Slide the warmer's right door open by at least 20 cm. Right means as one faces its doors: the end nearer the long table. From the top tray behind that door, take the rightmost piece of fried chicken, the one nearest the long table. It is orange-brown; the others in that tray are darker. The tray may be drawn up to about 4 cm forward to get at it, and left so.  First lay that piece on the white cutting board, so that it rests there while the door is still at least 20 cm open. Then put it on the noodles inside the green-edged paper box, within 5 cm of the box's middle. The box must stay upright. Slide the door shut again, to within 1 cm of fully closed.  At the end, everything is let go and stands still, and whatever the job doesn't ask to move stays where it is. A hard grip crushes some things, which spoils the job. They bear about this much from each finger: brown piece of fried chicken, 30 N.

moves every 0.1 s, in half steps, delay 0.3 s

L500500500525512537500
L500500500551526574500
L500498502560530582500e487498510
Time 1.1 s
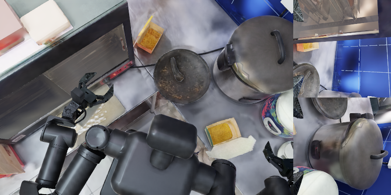C576 R640754271503556583600497498095e590768187 L454756341555527579582504442095e411720206

L498498502560528582500e474484518
L503508495554530583500
L500502498556530583500
L496496503560530584500e491510509
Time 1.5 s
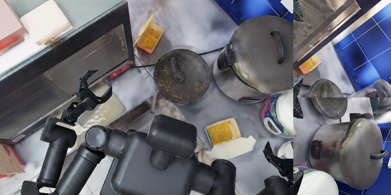C576 R640754271503556583600497498095e590768187 L454756342554526580553563443095e411722206

L497494505560528584500e495508507
L500498500558530585500
L500492502560530584500
L499490504560528584500
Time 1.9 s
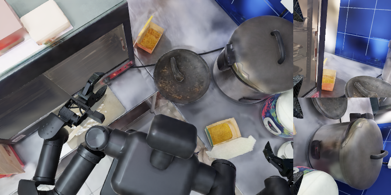C576 R640754271503556583600497498095e590768187 L454757341554527579489596475095e409724208

L503488504560530582500e529532488
L502488502560530582500e530522486
L504494499560530584500
L525500523539518551488
